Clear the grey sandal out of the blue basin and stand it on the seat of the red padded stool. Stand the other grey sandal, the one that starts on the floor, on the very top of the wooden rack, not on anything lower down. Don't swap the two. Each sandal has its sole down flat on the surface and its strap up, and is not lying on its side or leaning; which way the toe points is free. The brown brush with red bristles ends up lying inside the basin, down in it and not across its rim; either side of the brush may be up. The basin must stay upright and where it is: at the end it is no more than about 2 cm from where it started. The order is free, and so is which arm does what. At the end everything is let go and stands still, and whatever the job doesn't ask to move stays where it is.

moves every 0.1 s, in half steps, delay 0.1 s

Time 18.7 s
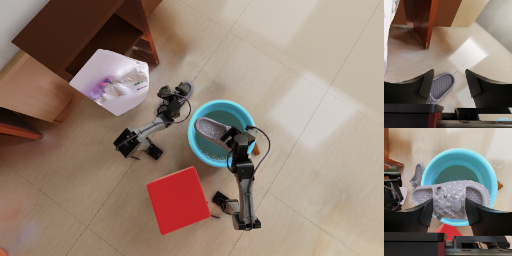C580 R556755284511566574584535457079 L480782362488510599589457516086

R388426368497416506490 L463548457460478501500
R381456367494410503490 L459546453462476500500
R380478365493406499490 L453548448462474497500
R381482364494406500490 L447548442462472497500
R381478361499406501490 L441552437462470497500
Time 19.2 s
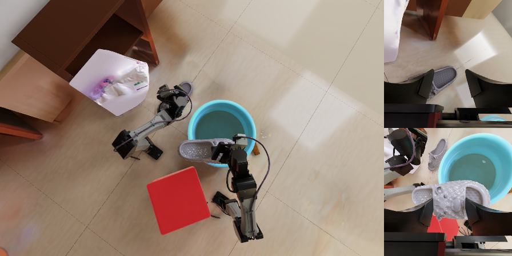C580 R536744266474566570593537499079 L477784357479528594584456532086

R384472358500408503490 L438552431462470497500
R385470351503408503490 L434566424457466496500
R389470349502408504490 L431578419452462493500
R394474346500410503490 L442602427450464495500
R399476345499412504490 L454622438449466496500
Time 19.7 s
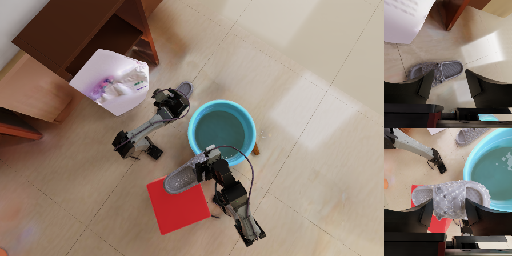C580 R511742245442568546580536547079 L471788348469547583571454553086

R405496353497416503490 L465620456459474500500
R412518366493422502490 L472604468468480502500
R439540399493440499490 L468578476478484506500
R458552428493456499490 L465560476480488509500
R476542458497472503490 L467548477482492510500
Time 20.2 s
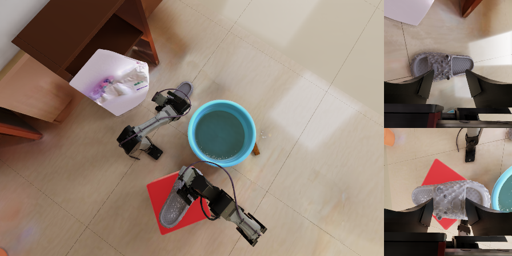C580 R493745222429569514551537577079 L471801345465560572563458566086

R485520472502482510490 L465542479483492512500
R495498473505484513490 L464542477485494513500
R498498476502486507490 L464540477484494515500
R499496477500488506490 L470534480485494513500
R499496477499488504490 L478522485488496510500
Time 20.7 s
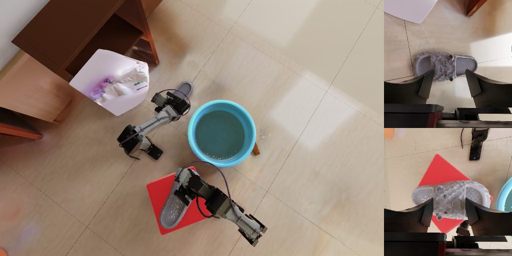C580 R491750221428568511547537580079 L469804343462562569561461569086

R501496476499488504490 L484512488493498507500
R502496477499488504490 L488506492496500504500
R502496477500488503490 L494502495
R505496480499492501490
R505496483499494501490
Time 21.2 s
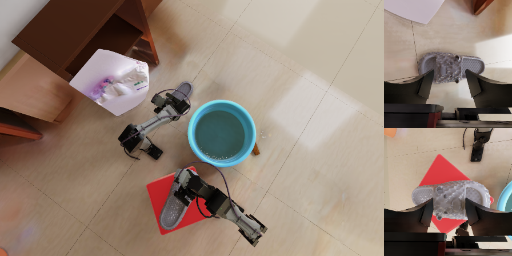C580 R490750220426567509544538582079 L467807342459563566562466571086

R507500490 L501496501
R505500494 L501496501
R506500497 L501496501
R506500500 L501496501
R504500501 L501496501
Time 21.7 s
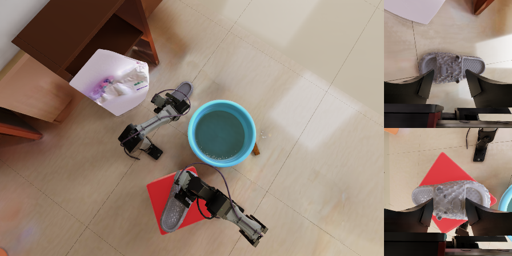C580 R490750218426566507541538583079 L467807342459563566562467571086

L501496501
L501496501
L501496501
R500500500499502499514 L496510510
R500498500499500499508 L491522519499500499500
R500498500500500500508 L495532523
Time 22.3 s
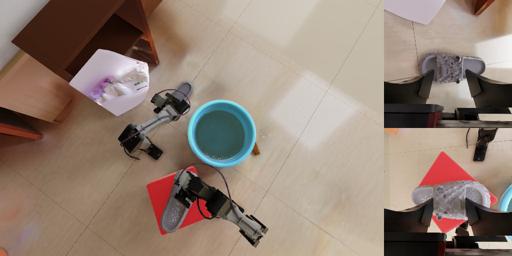C580 R490750218426567506541538583085 L465808342458564564562468572086

L509534522
R504490504 L522536521504504496500
R507480507 L523540519
R512468511 L520542516
R513464515 L517544514
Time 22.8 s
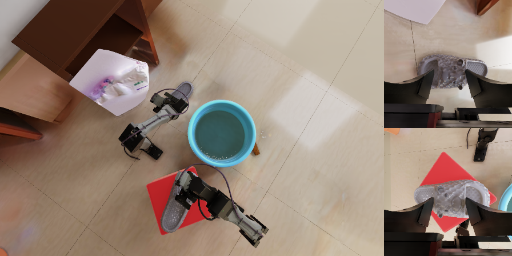C580 R491747217425566507541538583086 L465812344458563565561466572086

R512468519 L516546509
R513476518496498493500 L513548504493504502500
R539486534498506487500 L510546498490504502500
R564496549499514483500 L507544493489504503500
R597528569503524476500 L504544490487504505500
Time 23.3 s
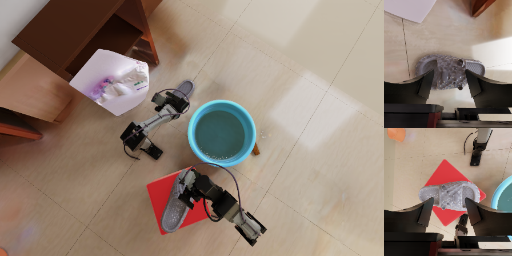C580 R495737222424564511543538582086 L467812347459561568560461570086

R617558580505532469500 L504542490486504503500
R630584581502534463487 L502542489486504503460
R640588576502536463487 L501540487486504503460
R645586573499536463483 L497542480483504506460
R649586569496534463491 L501546476479506505460
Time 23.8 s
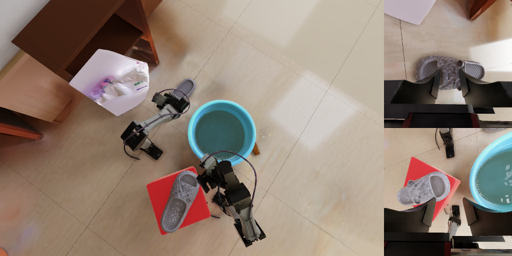C580 R519745238439573529567529568072 L467812349458558570559459569046

R652588563489534465488 L502542477480506503460
R653590556483532465493 L505542477479506502475
R655592552478532468500 L508528480480506501495
R656596550471532470500 L511512483480508501500
R660600546467532471500 L514484488483506501500
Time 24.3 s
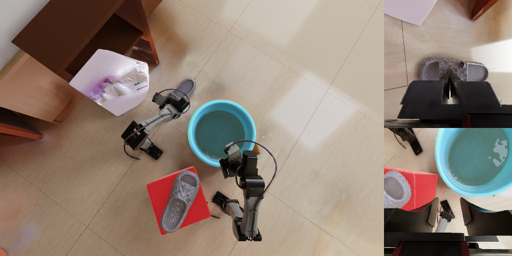C580 R548758250461583540587520544059 L467813349457558569559460570000

R663598540468530473500 L517458494483506501500
R667590530471528475500 L518440501486506500500
R669584527474526475500 L516428509493504502500
R675578521477524478500 L506440511
R679570520481520479500 L499458510
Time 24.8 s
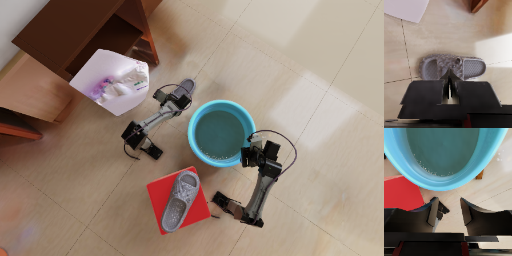C580 R582774257479593531597516515059 L471806348461565565562466571000

R682560514487518482500 L495474506
R683556507488514483500 L496474510504498501500
R659582509485512489500 L499472513508496500500
R639612515481510494500 L500472514508496500500
R583642526477504501500 L500474514508498500500
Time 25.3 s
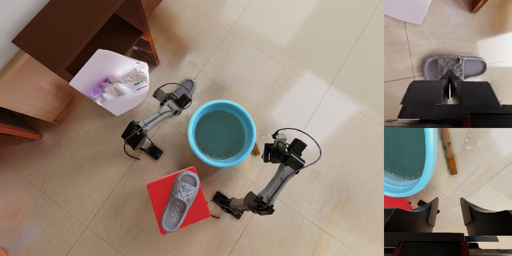C580 R611784259488595529599512500059 L470806347460566563563469572000

R544656535476502505500 L499480513508498500500
R510638531479500505500 L495488509507498501500
R491624524479500505500 L496488507506498503500
R488586516483500501500 L497490506
R497558506487502499500 L499492504
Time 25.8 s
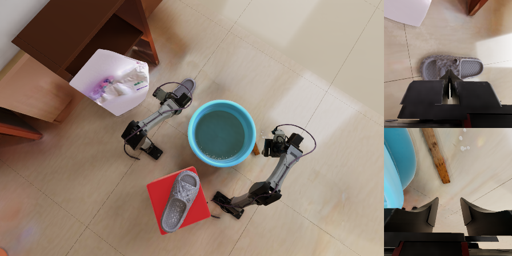C580 R617806266484596522599516499059 L470804349460565565562467571000

R505542494487504499500
R507538487486504500500
R504538484483504501500
R502538483483504501500
R501534484484502502500
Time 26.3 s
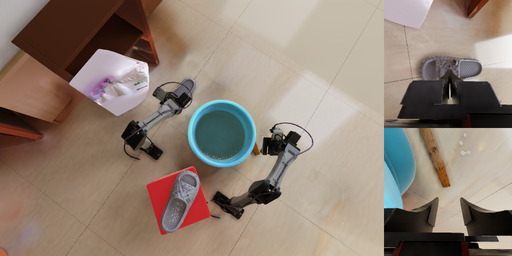C580 R617809267486597521599515498059 L470803349459564565562467571000

R498524487490502502500
R498510493
R498502496
hold
hold
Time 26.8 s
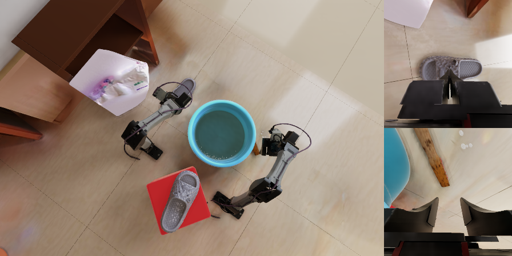C580 R617812266485598516599516496059 L470803349459564565562467571000

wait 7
R490510507 L501508499499498499540
R481524515 L503516497499498499540
R474534519 L503524497500496497540
R473536526 L504532496499496499540
R475538529 L506542497500498500540
R481540529 L504548498499498501525
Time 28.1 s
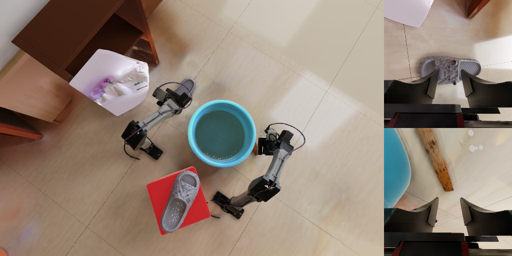C580 R612819268484598515599517497059 L470804349458564565560466572080

R484542529 L504550498499498501507
R487544529 L509546503
R488548527 L509536503
R489550523 L507530501
R493538516 L507524501
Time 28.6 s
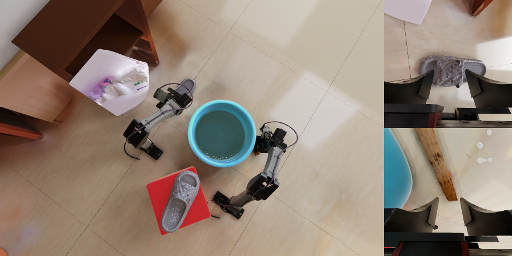C580 R608825271485597516599516497059 L470808349457564563560468573086

R499524510 L506524500
R502512507 L504524498
R502510504 L504524498
R500510503497500500460 L504520498
R499510501497500500460 L504510501
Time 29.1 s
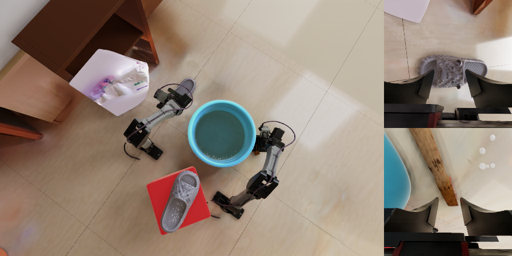C580 R608828273485597517599515496051 L470810349457564563560468573086

R499508501497500500460
R500508500497500500466
R500508500497500500467
R500508500499500499467
R500508500
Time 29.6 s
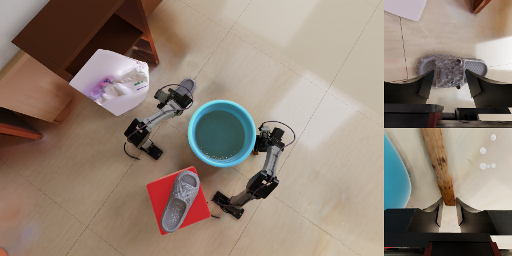C580 R608828273485597517599516496034 L470811350457564564560467573086

R499508501
R497508500
R497506500
R507494493
R515482487
R528458479
R539432473
R543416469500498500474
R535412459
R520430464
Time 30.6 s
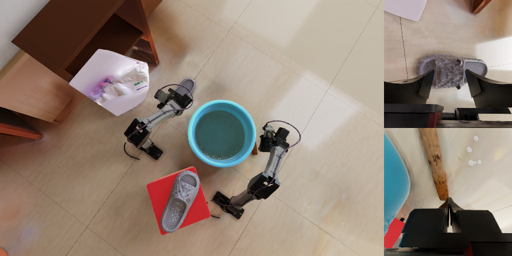C580 R613822272487598518599514495000 L470811350457564564560467573086

R500500500500500500500
R500500500
hold
R504490498
R506480500
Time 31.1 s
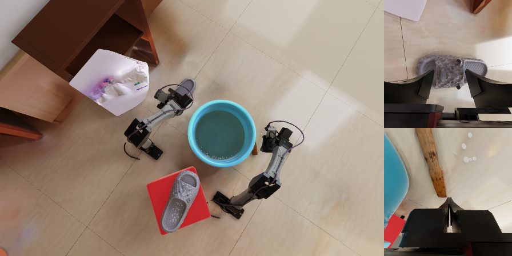C580 R615821271486598516599515495000 L470811350457564564560467573086

R506480500
R506480500
R497480500501500496540 L503502500
R486482500498500493540 L507506501
R479488502497500492540 L506508503
R470490502494498492515 L506508505
R472496501494500492510 L506508505
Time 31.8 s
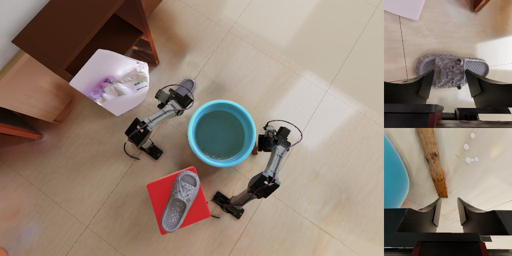C580 R612822272488598513599513495052 L471812349457564564560468573086

R477500501497500492500 L506510505
R483506501498502493500 L504514507
R487508505498502493500 L504516507
R492510509501502493500 L504518507
R493514510 L506518508
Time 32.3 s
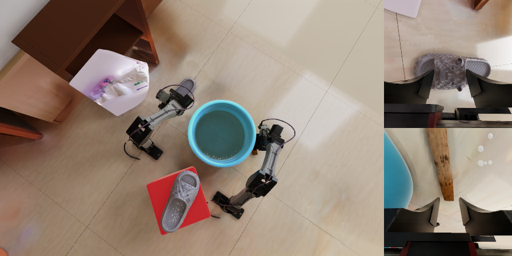C580 R607824273491599510599510495053 L472815350457564564560468573086

R495522506 L506518508
R497526506 L504516507
R499520504 L503510506
R499516501 L502504504
R499510499 L502500504501498499460
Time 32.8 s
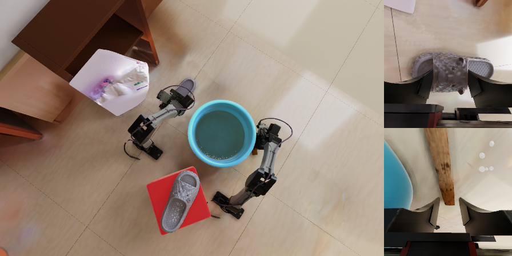C580 R607827275492599511600509495053 L472818351457564564560468573086

R497506497 L500500503501498499460
R497506494 L500500503501500499460
R497506494 L501500501501500499460
R497504494 L500500500500500500460
L500500500500500500460
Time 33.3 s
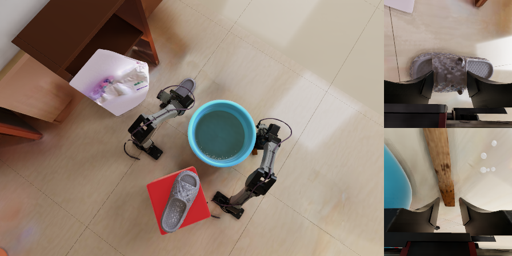C580 R607828275492599510599509495053 L473818351457564564560467573077

hold
R500496500499500499460
R500496500500500500460
R501496501500500500462
R501496501500500500466
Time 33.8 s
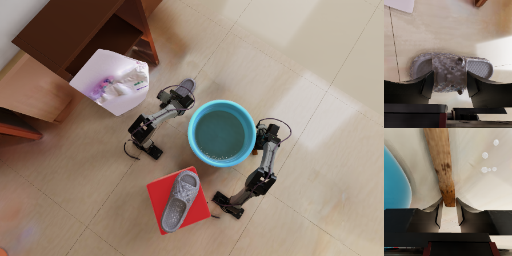C580 R607829274492599510600508495035 L473818351457564564560467573076

R501496501500500500466
R501496501500500500466
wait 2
L500486503
L503472506
R511484497 L507448512
R518474492 L512422517
R533452482 L515406522
R544436470 L513404521
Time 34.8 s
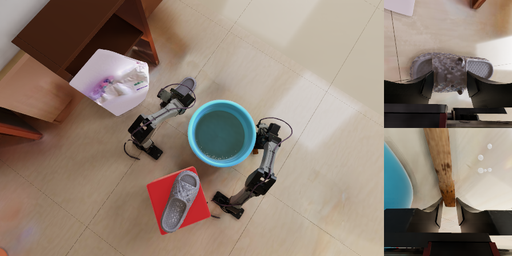C580 R607826276493599511600508495035 L474813353457564564560467573076

R551426460 L505430510
R548426455 L496454502
R524448460493496504490 L491470497
R505470469493494504490 L494472500
R495488476493494504490 L499472504
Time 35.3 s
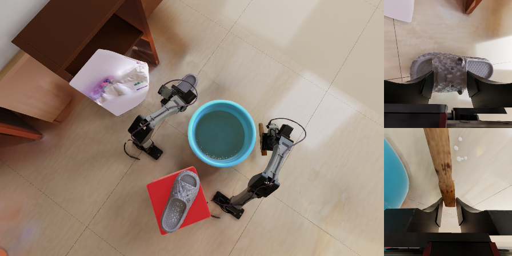C580 R617814272494599512599507493035 L475807354457564564561468573076

R495494482496494504490 L500470506
R498494487 L502472507
R501494490 L500476506503498494490
R503494491 L497484503
R503494494 L497488500
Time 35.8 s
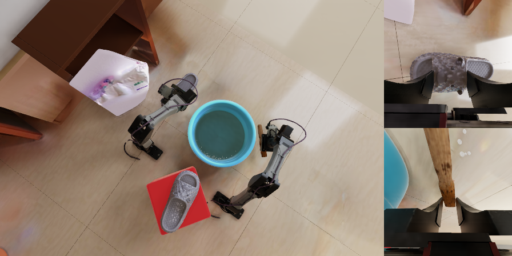C580 R616814270492599509600508495035 L475804354457564564561468573076

R503494497 L501492499
R501496499 L506494500
R500496500 L506498500
R500496500 L504500501
R500496500
